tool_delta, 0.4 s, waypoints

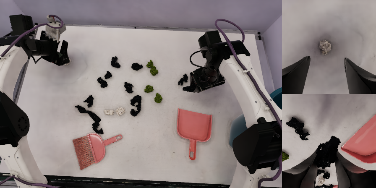R 221 670 270, 13 99 5, 33 0 -94, 28. L -347 694 422, 29 81 51, 88 -2 -47, 65. Camera 763, 0 94 34, 100 -1 0

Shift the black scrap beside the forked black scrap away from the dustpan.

R483493497504500464496 L500558475500495506501
